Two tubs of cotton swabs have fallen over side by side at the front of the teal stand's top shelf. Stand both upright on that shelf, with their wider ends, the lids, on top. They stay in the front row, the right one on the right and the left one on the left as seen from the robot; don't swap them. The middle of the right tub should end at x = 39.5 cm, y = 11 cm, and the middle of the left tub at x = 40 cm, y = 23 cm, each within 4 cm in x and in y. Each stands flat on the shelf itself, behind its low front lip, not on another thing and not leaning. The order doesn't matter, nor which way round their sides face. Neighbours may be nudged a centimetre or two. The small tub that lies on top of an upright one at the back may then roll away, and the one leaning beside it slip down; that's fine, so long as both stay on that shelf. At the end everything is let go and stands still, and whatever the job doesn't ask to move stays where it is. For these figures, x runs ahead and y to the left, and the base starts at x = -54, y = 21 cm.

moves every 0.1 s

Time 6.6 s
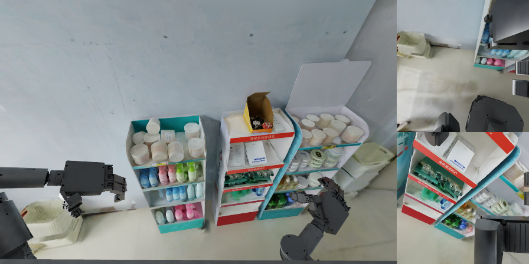C541 R610667342484568572402495483124e602633239 L409639323462591483560539570095e392627269 E500541

B520500486
B520500487
B520500487
B520500487
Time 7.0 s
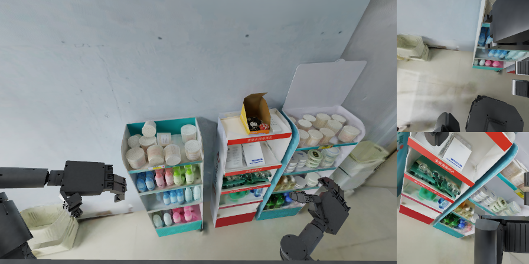C541 R615667341484568572402495483124e608633238 L414639321462591483559539571095e397627267 E500541

B521500487
B521500486
B521500486
B520500486
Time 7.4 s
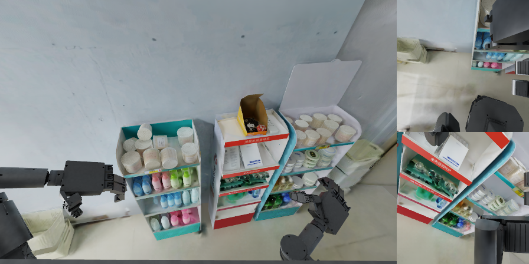C541 R615665341484568572402495483124e607631238 L414637322462591483560539570095e397626268 E500541

B520500487
B520500487
B520500487
B520500487
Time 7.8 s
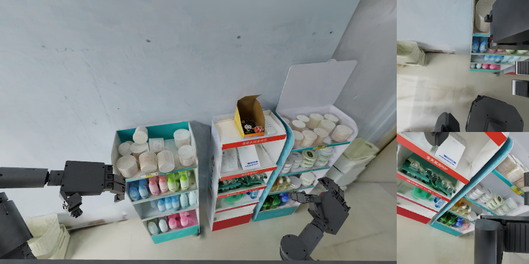C541 R614668340484568572402495484124e606634236 L413640321461591483560539570095e396628267 E500541

B520500486
B520501486
B520501486
B521501487
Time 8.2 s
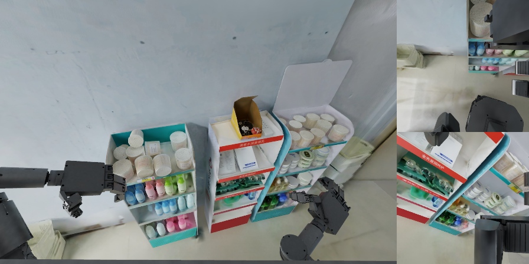C541 R612666346484568572402495483124e605633243 L411638326462591482559539571095e394627271 E500541

B521500487
B521500487
B520500487
B520500486
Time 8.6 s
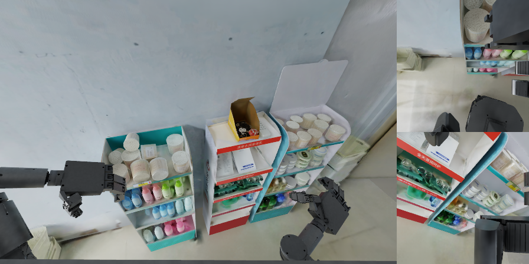C541 R613665341484568572402495483124e605632238 L412638322462591483559539570095e395626268 E500541

B520500486
B520500487
B520500487
B520500487
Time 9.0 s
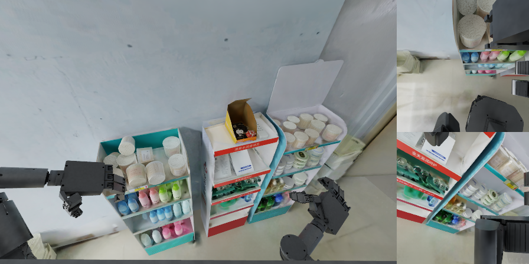C542 R615668336484568572402495483124e607634233 L414640317462591483560539570095e396628263 E500541

B520501487
B521501486
B521501486
B521500486
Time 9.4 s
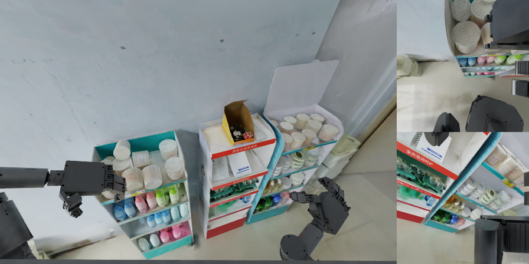C542 R614667340484568572402495483124e606633237 L413639321461591483560539570095e395627267 E500541

B521500487
B520500487
B520500487
B520500487
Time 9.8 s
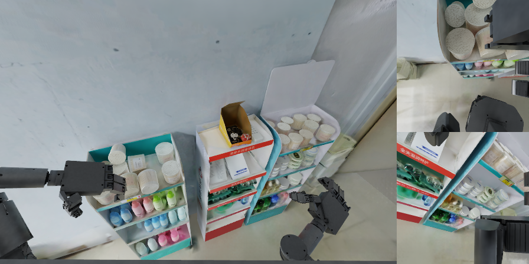C542 R612667345483568572402495482124e605633242 L411639324462591482559539571095e394627270 E500541

B520501487
B520501486
B520501486
B521500486
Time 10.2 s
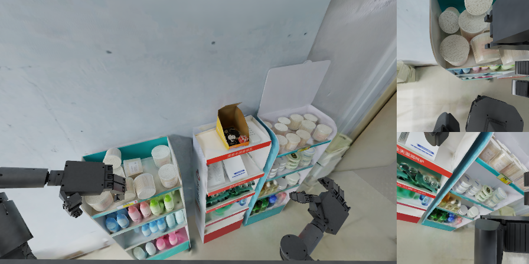C541 R617670341484568572402495483124e610636238 L416642321462591482559539571095e399630267 E500541

B521500486
B521500487
B521500487
B520501487
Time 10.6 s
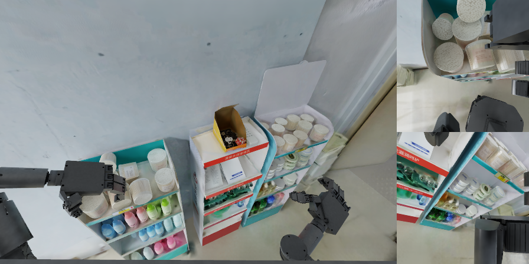C542 R615664339485568572401495485124e606631235 L414637323461591483560539570095e396625268 E500541

B520501487
B520501486
B520500486
B520500486
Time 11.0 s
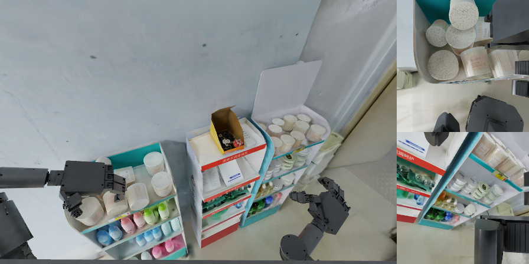C542 R615667339484568572402495483124e607633236 L414639319462591482559539571095e396627265 E500541

B520500487
B521501487
B521501487
B521501487
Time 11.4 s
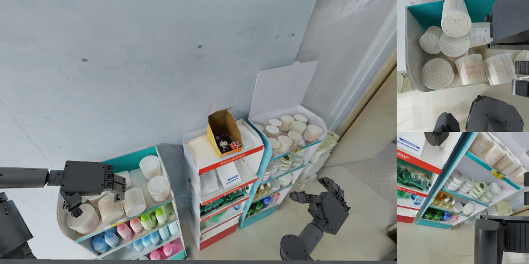C542 R614670339484568572402495483124e606637236 L413643320462591483560539570095e395631266 E500541

B521501486
B520500487
B520500486
B515500490
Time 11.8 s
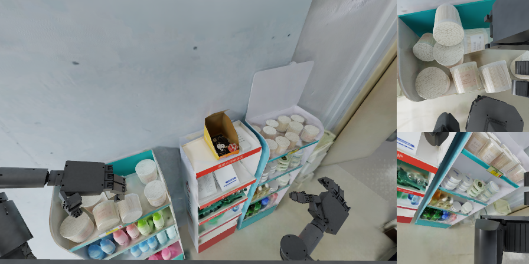C541 R610667337484568572401495484124e602633234 L409639319461591483560539570095e392627264 E500541

B510500494
B506500496
hold
hold
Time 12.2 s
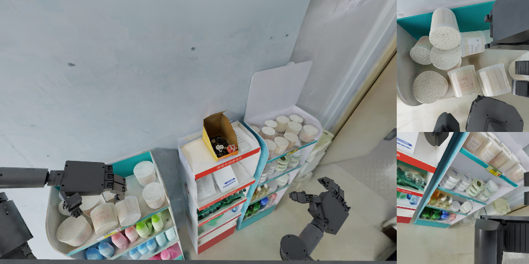C541 R610667337484568572402495483124e602633234 L409639318462591483560539570095e392627264 E500541

hold
hold
L502506505497494498500
L503512510494488495500
L504513513493486494507e502503492
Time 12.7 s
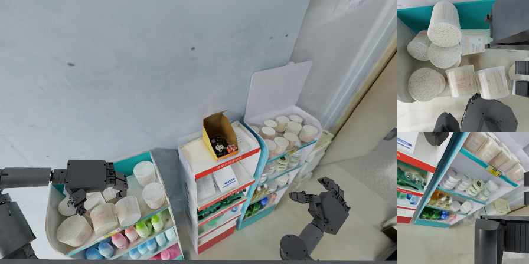C541 R610667337484568572402495483124e602633234 L410641321468591474554540575096e394627263 E500541

L504514512493486495507e502503492
L504514512493486495508
L504514512492486494506
L505513512493486494508
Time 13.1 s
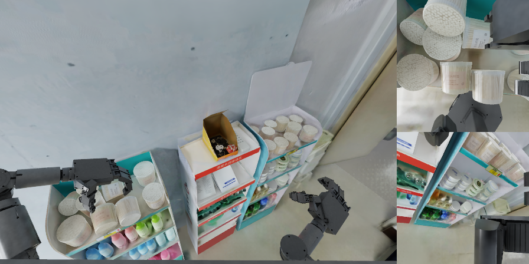C541 R610667337484568572402495483124e602633234 L411647326482589459540545580105e397628261 E500541

L504513512493486495506
L504514512493486495508
L504514512493486495506
L504518511494489495506
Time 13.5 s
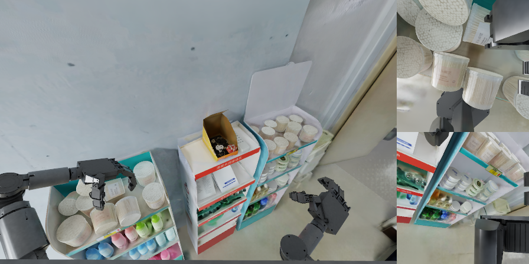C541 R610667337484568572402495483124e602633234 L413653331498585448528550582114e402628260 E500541

L504522511496492496500
L503522509498495498500
L503522506
L502517504
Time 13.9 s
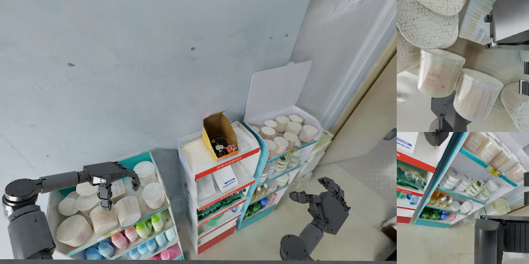C541 R610667337484568572402495483124e602633234 L414662335504584446524552582116e405628259 E500541

L501511503
L501505502
L500501500
hold
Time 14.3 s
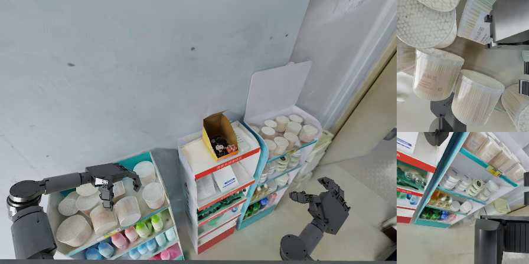C541 R610667337484568572402495483124e602633234 L415664335504584446524552582116e405628259 E500541

hold
L500508499499501500500
L500516498
L500518497
L500518497
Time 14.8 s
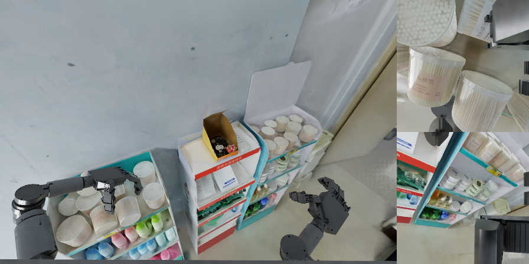C541 R610667337484568572402495483124e602633234 L414671334503583445524553581116e405629257 E500541

L500516499
L501514500
L501513499
L500512499
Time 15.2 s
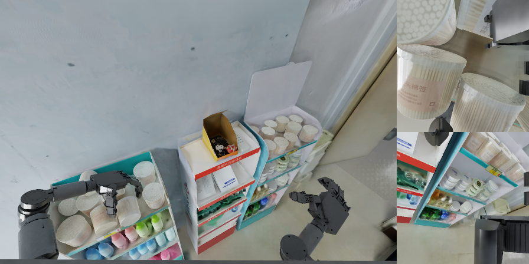C541 R610667337484568572402495483124e602633234 L414677334503583445524553581116e405629256 E500541

L501508497
L503504495
L503502498499501500487
L503501501500501500487
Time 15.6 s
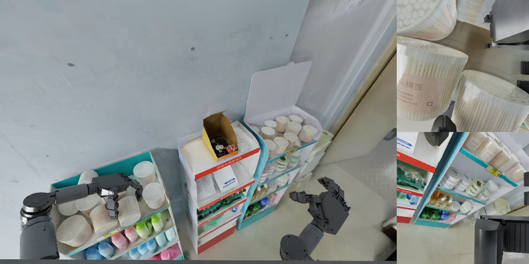C541 R610667337484568572402495483124e602633234 L415679332504583444525554581107e406629255 E500541

L502501502500500500487
L501501501500500500489
L500500499500500500482
L499499498500500500488
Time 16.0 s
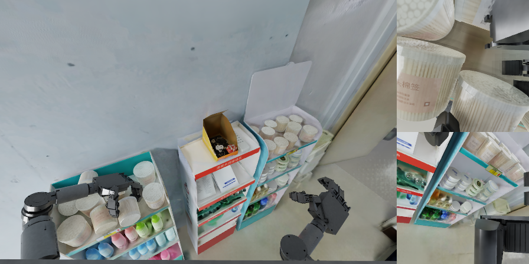C541 R610667337484568572402495483124e602633234 L416679333504583444525553581081e406629255 E500541

L499499498500500500484
L498499499500500500492
L498492501501500501500
L498485503
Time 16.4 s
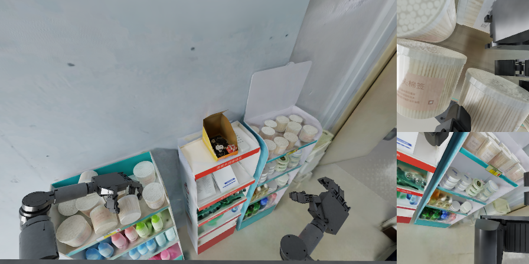C541 R610667337484568572402495483124e602633234 L415677333503583445525553581065e406630255 E500541

L499478502505500503500
L500472501509500505500
L503470500512500508500
L504472498513499510500
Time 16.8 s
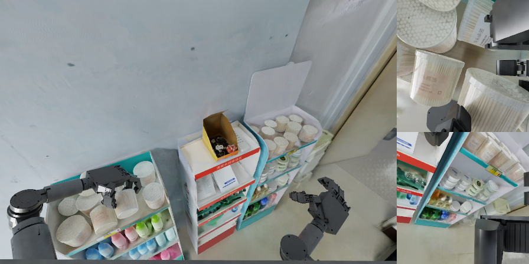C541 R610667337484568572402495483124e602633234 L415665334494590457520543588065e410630250 E500541

L507475497514498510500
L509479498514498511500
L511480498514498511500
L511481497514497511500e529492466
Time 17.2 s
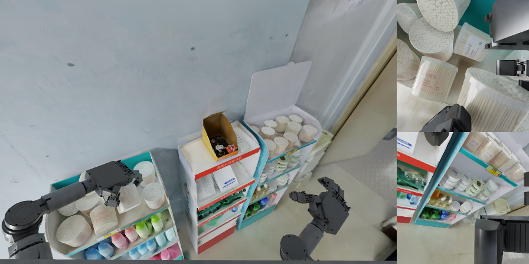C541 R610667337484568572402495483124e602633234 L419655333480595478512525596065e419629237 E500541

L510481497514497511500e529489464
L510481497514497511500
L511482498514497511500
L512483498514497510500
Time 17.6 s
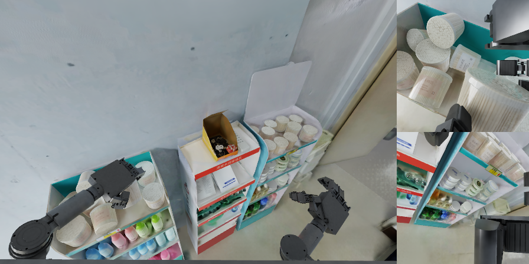C541 R610667337484568572402495483124e602633234 L424647333464593498506505600065e427624222 E500541

L513489499514497510500
L514494500514496511500
L516497501514496511500
L517499502514497510500
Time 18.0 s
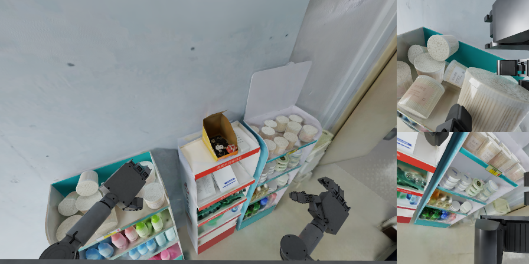C541 R610667337484568572402495483124e602633234 L430644333449584515501483599065e423621208 E500541

L517499502514498510500
L516499503514497511500
L515498504514497512500
L514496505515498512500
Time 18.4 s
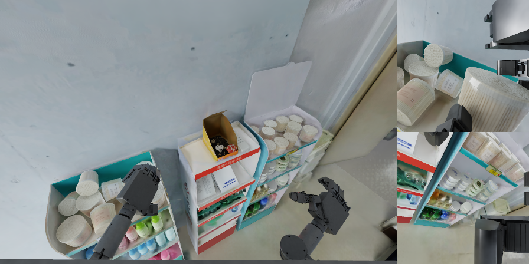C541 R610667337484568572402495483124e602633234 L437645334436571528501464593065e400628214 E500541

L517496507516498512500e480507538
L520497509515497513500
L519502509512498510500
L516508508509499506500
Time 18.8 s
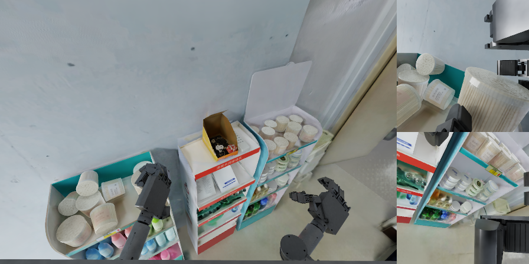C541 R610667337484568572402495483124e602633234 L444647337425554538506448585065e397630227 E500541

L508513505505499504500
L503514502
L500511501
L500507500
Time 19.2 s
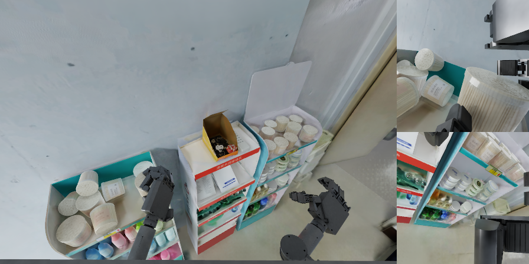C541 R610667337484568572402495483124e602633234 L445652338423551539506446584065e399630231 E500541

L500503500
hold
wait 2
L500501500
L500502500
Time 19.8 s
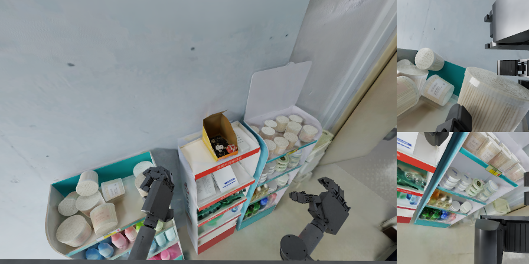C541 R610667337484568572402495483124e602633234 L445653338423551539506446584065e399630232 E500541

L500502500500500499500
L501502500
L501502500
L500502501
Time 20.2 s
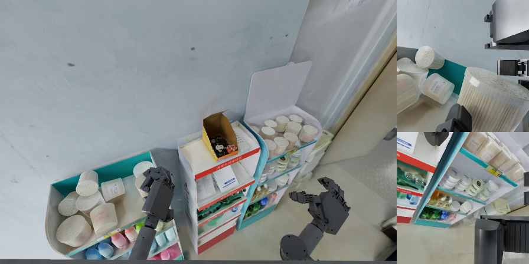C541 R610667337484568572402495483124e602633234 L445654338424552539506446584065e399630232 E500541

L500503501500500499500
L500503500
L500502500
L501502500500499499500
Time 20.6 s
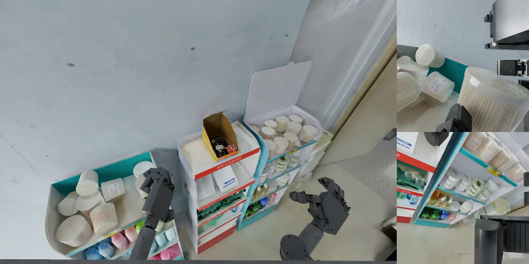C541 R610667337484568572402495483124e602633234 L445655338424553538505446584065e399630233 E500541

L501502500
L500502501
L500502501500500499500
L500503500
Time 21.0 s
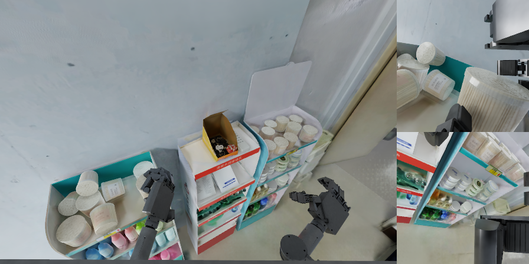C541 R610667337484568572402495483124e602633234 L446656338425554538504446584065e400630233 E500541

L500502500
L500502500
L500502500
L500503500
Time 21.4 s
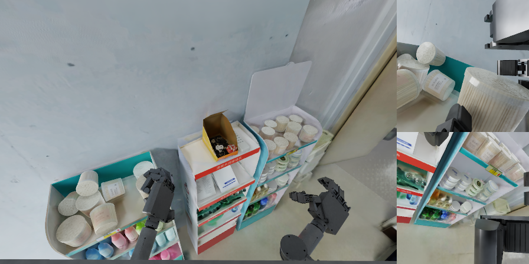C541 R610667337484568572402495483124e602633234 L446656338424553538504445584065e400630233 E500541

L500500500
L500500500
hold
hold
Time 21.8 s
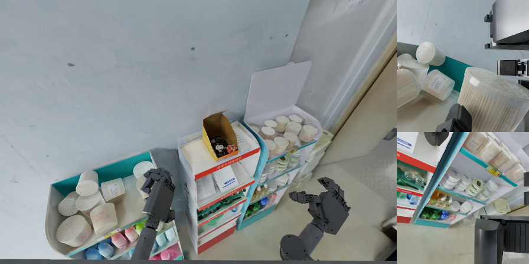C541 R610667337484568572402495483124e602633234 L446656338424553538504445584065e400630234 E500541

hold
hold
L501500502500500500516
L502500504500500500516
L502501504500500500518
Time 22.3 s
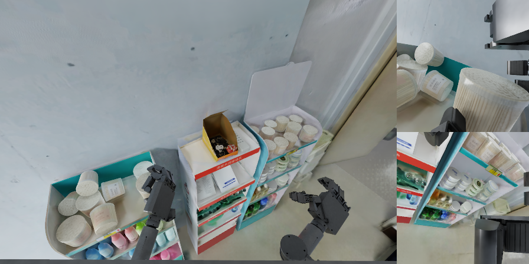C541 R610667337484568572402495483124e602633234 L446656339424552539504445583083e401630234 E500541

L502500504500500500514
L502500504500500500520
L501500504500500500515
L500499502500500500523
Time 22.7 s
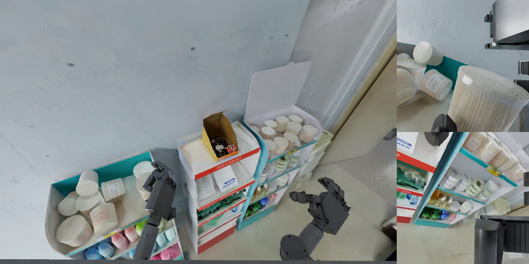C541 R610667337484568572402495483124e602633234 L447656340424553538504445583103e402630235 E500541

L500498500500500500517
L492489497499500500508
L484480494498501499500
L478482493493503498500
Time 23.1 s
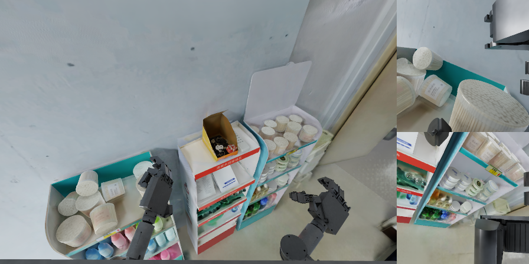C541 R610667337484568572402495483124e602633234 L443650340426555538504447585119e397630231 E500541

L475485493489505497500
L473488493486506496500
L473490494484507496500
L474494495484507495496
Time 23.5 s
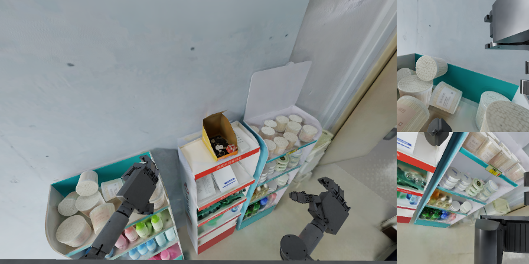C541 R610667337484568572402495483124e602633234 L431644338430564532511465593119e395628217 E500541

L485498495491504496500
L483500495491504496500
L487499498493504498500
L479501497490504498494
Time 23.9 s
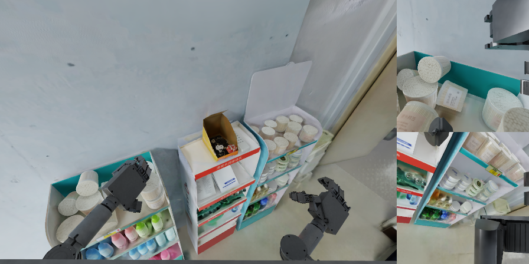C541 R610667337484568572402495483124e602633234 L425643337436572528515476596114e413626210 E500541

L473501497486506497494
L468500497484506498496
L469501498484507498494
L474504497485507498495
